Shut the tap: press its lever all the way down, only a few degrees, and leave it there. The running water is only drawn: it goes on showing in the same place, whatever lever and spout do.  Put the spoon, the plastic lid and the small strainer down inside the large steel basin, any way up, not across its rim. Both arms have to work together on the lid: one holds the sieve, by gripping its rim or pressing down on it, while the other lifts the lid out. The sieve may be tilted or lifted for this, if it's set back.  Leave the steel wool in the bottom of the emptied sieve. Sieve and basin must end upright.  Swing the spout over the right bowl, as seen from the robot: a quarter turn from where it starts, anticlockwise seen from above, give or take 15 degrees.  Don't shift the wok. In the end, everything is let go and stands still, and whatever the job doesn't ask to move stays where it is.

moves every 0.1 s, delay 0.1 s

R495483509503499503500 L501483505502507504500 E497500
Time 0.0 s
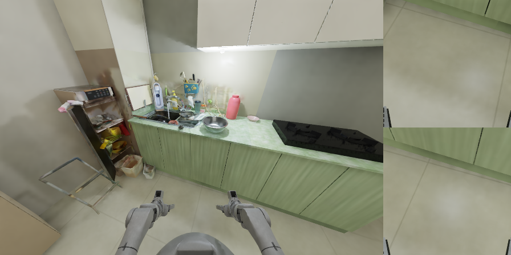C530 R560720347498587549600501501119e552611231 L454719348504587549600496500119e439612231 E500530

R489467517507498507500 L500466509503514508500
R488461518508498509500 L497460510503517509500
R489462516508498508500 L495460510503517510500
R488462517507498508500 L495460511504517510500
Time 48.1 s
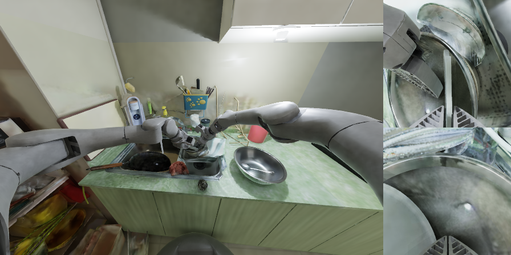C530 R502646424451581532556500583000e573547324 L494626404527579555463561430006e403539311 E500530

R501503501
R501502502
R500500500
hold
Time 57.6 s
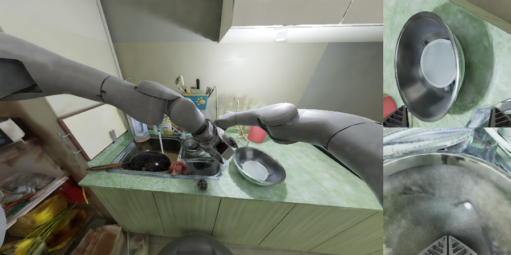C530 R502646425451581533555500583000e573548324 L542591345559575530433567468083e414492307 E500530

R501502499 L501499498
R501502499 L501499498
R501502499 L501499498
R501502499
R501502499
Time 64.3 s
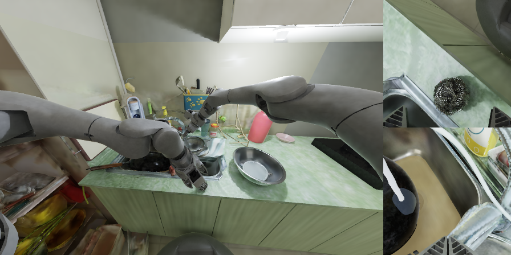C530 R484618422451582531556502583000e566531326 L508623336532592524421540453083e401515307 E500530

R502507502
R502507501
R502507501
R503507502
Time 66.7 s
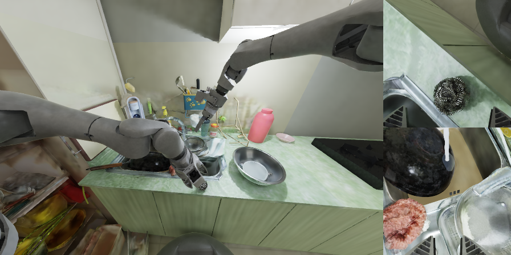C530 R507584390460590517541502591025e588497313 L508623336532592524421540453083e401515307 E500530

R503502501
R503502501
R502501501
hold
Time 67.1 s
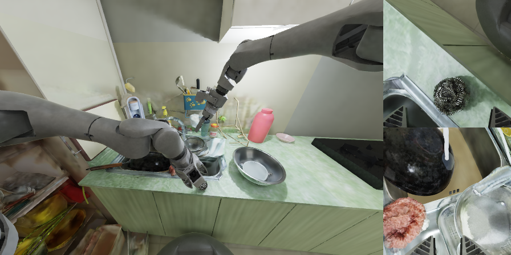C530 R507584390460590517541501591025e588497313 L508623336532592524421540453083e401515307 E500530

hold
R505522498500498496500e499506504
R516571491501491487500e495521512
R523621476501482479500e490538520
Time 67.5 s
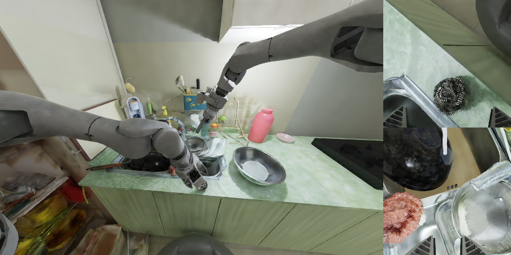C530 R510591390465592517538498592025e587499314 L508623336532592524421540453083e401515307 E500530

R517639458501476478500e487548522
R504623449500474484500e487547518
R495582456499481491500e491534512
R493536476499492498500e495516505
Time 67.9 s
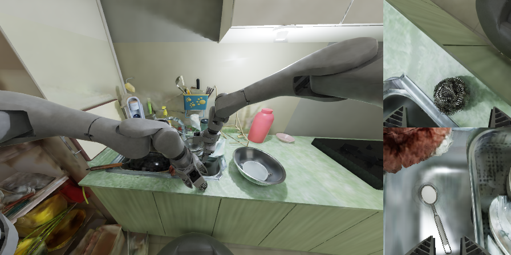C530 R518638377487598513507488599025e584514321 L508623336532592524421540453083e401515307 E500530

R496510492
R497502499
R497501500
R497501500
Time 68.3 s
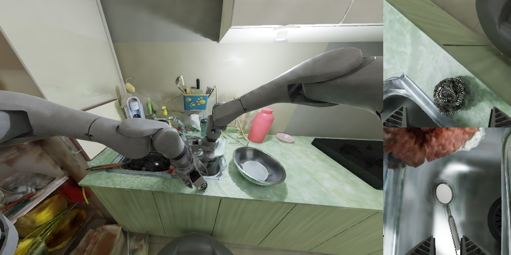C530 R517643373488599512502488599025e583517322 L508623336532592524421540453083e401515307 E500530

R497501500
R498501500
hold
hold
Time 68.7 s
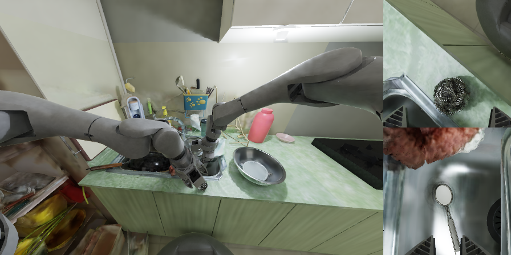C530 R517643373487598512502488599025e582518322 L508623336532592524421540453083e401515307 E500530

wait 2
R499510502e496507503
R496533509e489525507
R493558512e482545510
R491574509e478556508
R491572502e479554504
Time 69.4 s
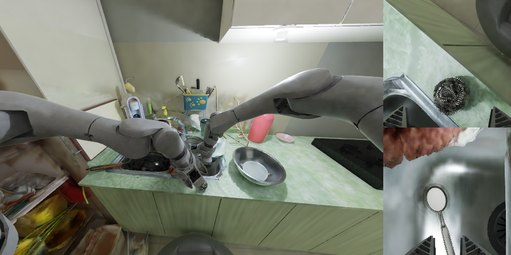C530 R515659378487598513503488599025e578528324 L508623336532592524421540453083e401515307 E500530

R493551497e485539501
R497523496e494518500
R499506499
hold
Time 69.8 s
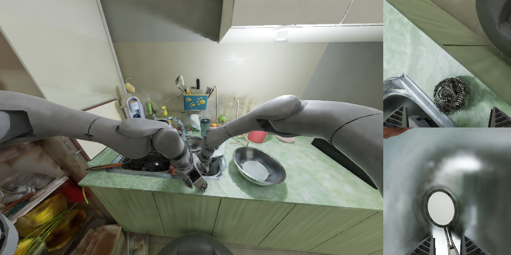C530 R512675377487599511503489599025e573541325 L508623336532592524421540453083e401515307 E500530

R500500502
R500500502
R500500502
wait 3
R500501501
R500502501
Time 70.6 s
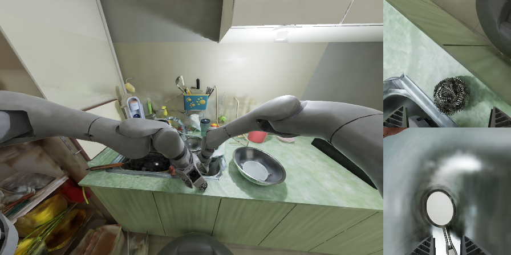C530 R512675378487598512502488599025e573542325 L508623336532592524421540453083e401515307 E500530

R500502500
R499503500
R499503500
R499503500
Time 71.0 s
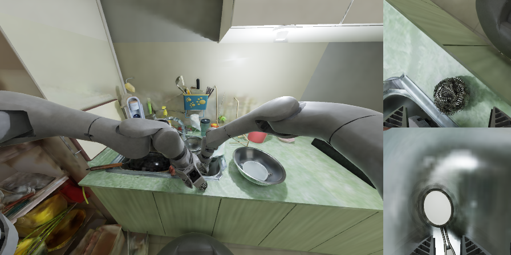C530 R513676379488598512502488599025e573542325 L508623336532592524421540453083e401515307 E500530

R499503500
R499503500500499501500
R499503499
R500503499
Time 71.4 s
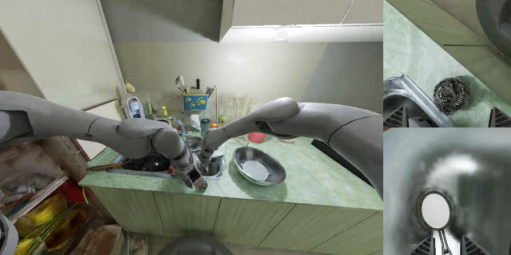C530 R512677379487598513502488599025e572543325 L508623336532592524421540453083e401515307 E500530

R501504500
R501504500
R501503498
R501503498
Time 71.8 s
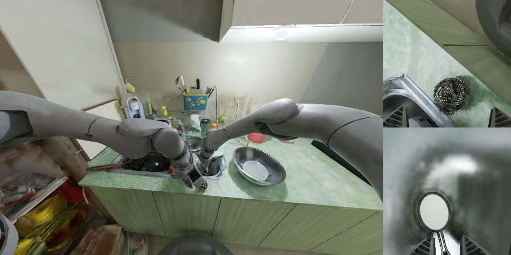C530 R512678380486598513502487599025e572544325 L508623336532592524421540453083e401515307 E500530

R501503499
R501503498
R502503498
R502504498
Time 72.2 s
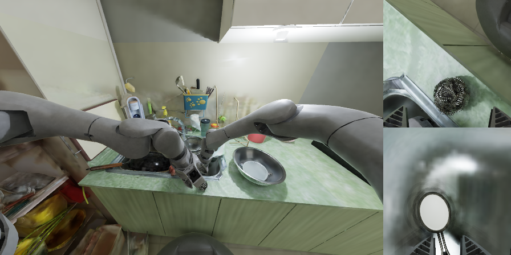C530 R512678380486598513502487599025e572544324 L508623336532592524421540453083e401515307 E500530

R501504498
R501503499
R501503499
R500500500
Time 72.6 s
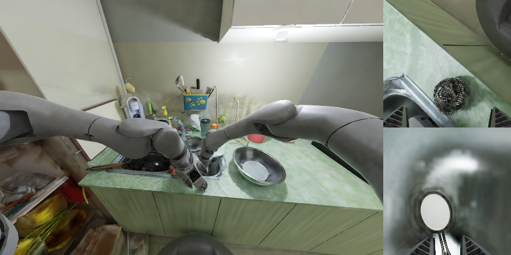C530 R512679379486598512502488599026e572545324 L508623336532592524421540453083e401515307 E500530

hold
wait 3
R502501500
R503501501
R503501501499500499500
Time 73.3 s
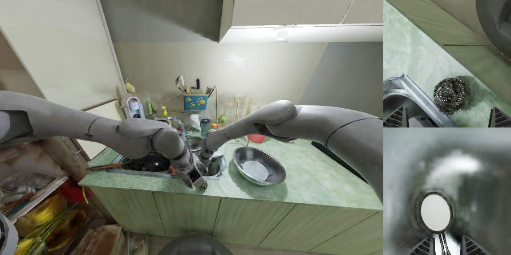C530 R512679379486598512502488599026e572545324 L508623336532592524421540453083e401515307 E500530

R503501501
R501502499
R501502499500501500494
R502502499500501500494
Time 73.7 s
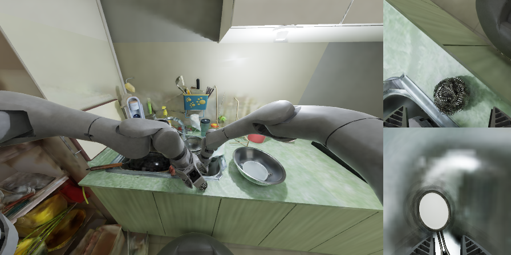C530 R512679380487598512501488599024e571545325 L508623336532592524421540453083e401515307 E500530

R501502499500500500488
R501501499500500500491
R500501498
R500501498
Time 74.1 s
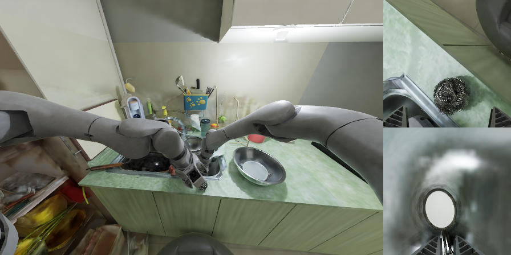C530 R512679380487598512501488599012e572545324 L508623336532592524421540453083e401515307 E500530

R501500497499500500500
R501500497
R501500497498501500500
R501500496
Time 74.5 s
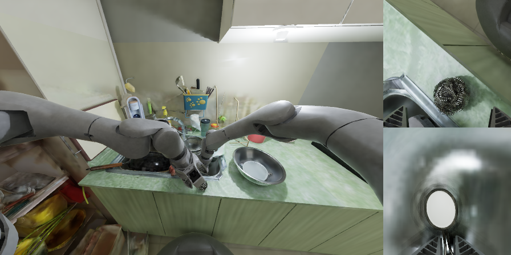C530 R512679379487598511501489599011e572545324 L508623336532592524421540453083e401515307 E500530

R500500496
R500500497
R500500498499500500495
R500500498499500500495
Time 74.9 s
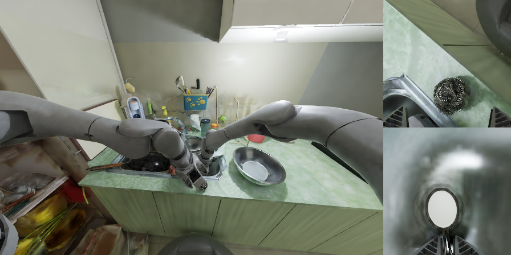C530 R512679378487599511502490599010e572545324 L508623336532592524421540453083e401515307 E500530

R500500498499500500495
R500500499499500500495
R500500499500500500495
R500500500500500500504
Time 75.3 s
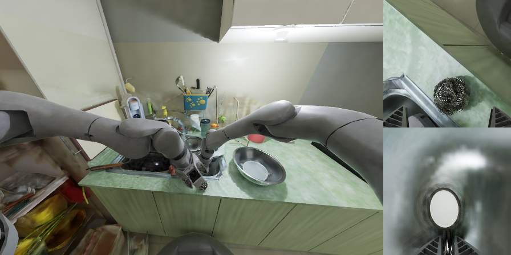C530 R512679378487599510501490600009e572545324 L508623336532592524421540453083e401515307 E500530

hold
hold
hold
R500496500
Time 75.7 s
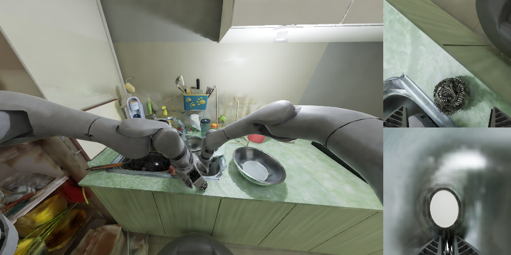C530 R512679378487599510501490600009e572545325 L508623336532592524421540453083e401515307 E500530

R500492501
R500483501
R501477500
R500466500
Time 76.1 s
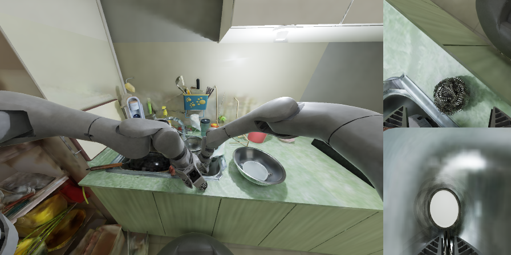C530 R513676377487599509501491600009e573541325 L508623336532592524421540453083e401515307 E500530

R499457500
R500447501
R501442500
R501439500
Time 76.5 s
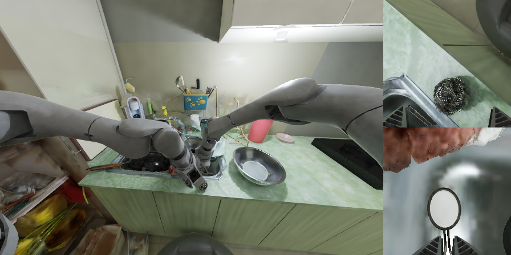C530 R513659375487599508501492600009e577529325 L508623336532592524421540453083e401515307 E500530

R500438500
R500438500
R500439500
R508441500501501501500
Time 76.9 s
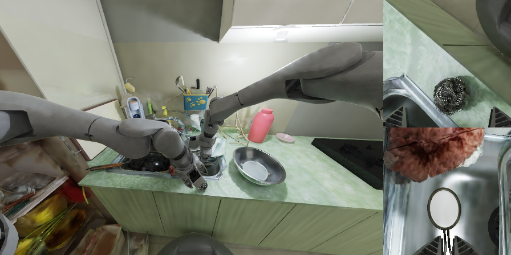C530 R513635373487599508501492600009e581513321 L508623336532592524421540453083e401515307 E500530

R515442500501501502500
R529449501500503504500
R540457502500503505500
R543460503500503506500
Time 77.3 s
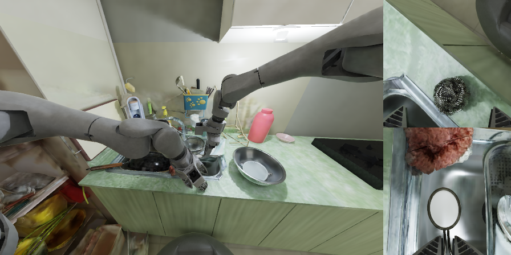C530 R522615371484599507505494600009e590501314 L508623336532592524421540453083e401515307 E500530

R543461502500503506500
R543462503500504506500
R543461502500503507500
R543461502500503507500
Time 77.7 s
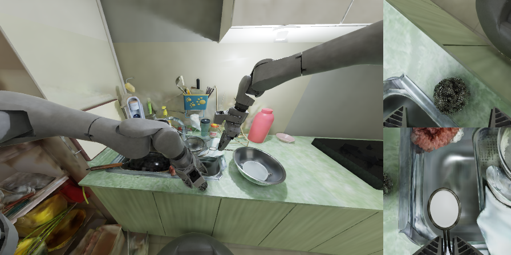C530 R541602369477597505510497599009e606497301 L508623336532592524421540453083e401515307 E500530

R543461504500504506500
R544462504500504506500
R545462503500503506500
R526476504501502504500
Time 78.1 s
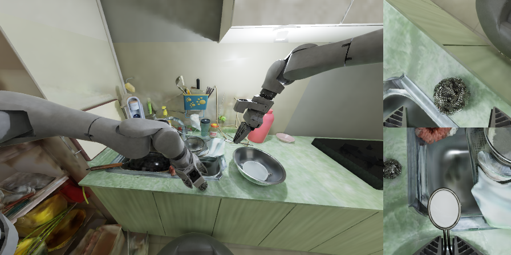C530 R560588368469595503515502599009e616498290 L508623336532592524421540453083e401515307 E500530

R507490506
R501497503
R501498502
R501498502
R501499502
R501499502
hold
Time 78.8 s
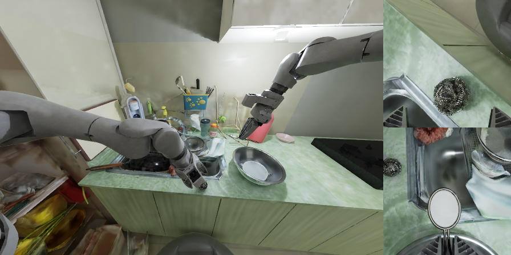C530 R564584369467594504516501599009e619500287 L508623336532592524421540453083e401515307 E500530

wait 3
R517528503500502499500e507514498
R554591501500505496500e521544491
R575643482498508495500e528567481
R542596477497505499500e518544485
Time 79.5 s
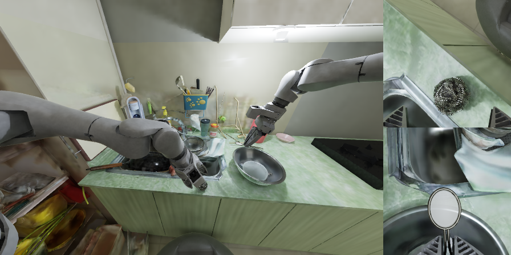C530 R580606371473596508521498598009e623508285 L508623336532592524421540453084e401515308 E500530

R519560477497502501500e509528488
R511531490e504514494
R504516490
R499502500
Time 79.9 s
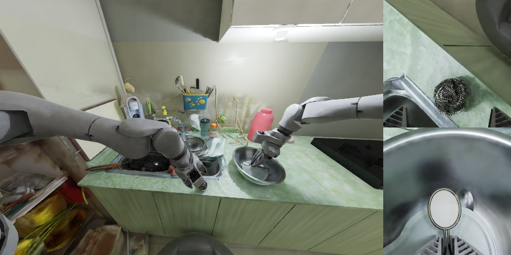C530 R589629363473596506524501597009e628520280 L508623336532592524421540453084e401515307 E500530

R499502500
R499502500
R499502499
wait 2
R499501499500501500522
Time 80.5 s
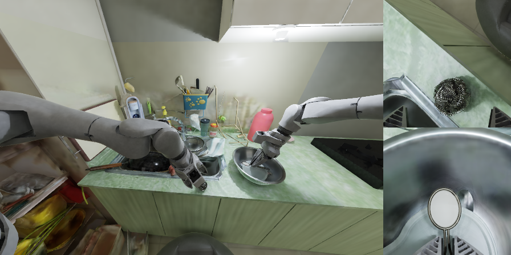C530 R589629364473596506524500597009e628520280 L508623336532592524421540453084e401515307 E500530

R499501499500501499522
R508480499500501499514
R516460500
R519448505
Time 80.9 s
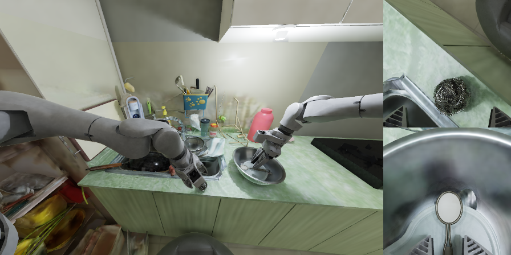C530 R590625362474596505524501597029e628519279 L508623336532592524421540453084e401515307 E500530

R520447506
R521448505
R520448505
R512468504
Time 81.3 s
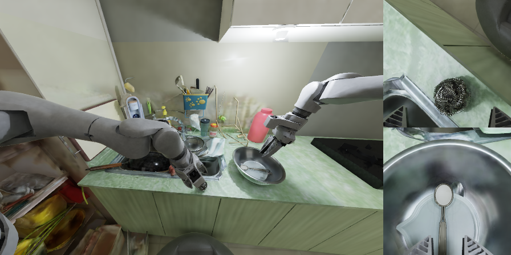C530 R598605363474596505525501597029e628514275 L508623336532592524421540453084e401515307 E500530

R505488504
R502498501
R501499501
hold
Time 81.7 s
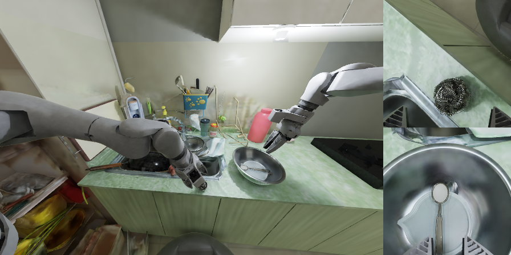C530 R600600364474596506525500597029e628513274 L508623336532592524421540453084e402515308 E500530

hold
L501504501499501502500e506499505
L503515504497503505500e519498515
L507527505493505509500e534498524
L510533505491506511500e546498529
L514531504492506511500e551499527
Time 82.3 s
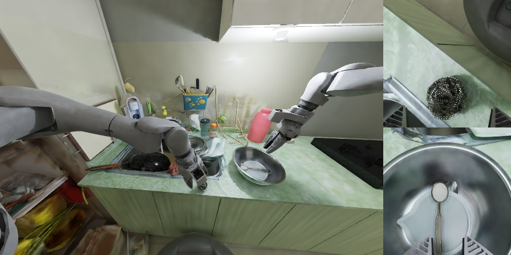C530 R600600364474596507525500597029e628512275 L509630338525595517417530454084e410514314 E500530

L514525502494506509500e546500521
L511516499496504506500e532500513
L505507498498502503500e515500505
L501502497
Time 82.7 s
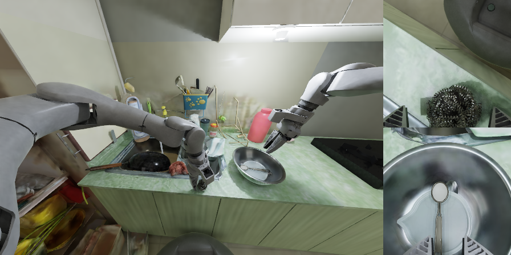C530 R600600364474596507525500597029e628512275 L513638340515598509412518457084e425514321 E500530

L500501497
L500501497
L500501497
L499501497
hold
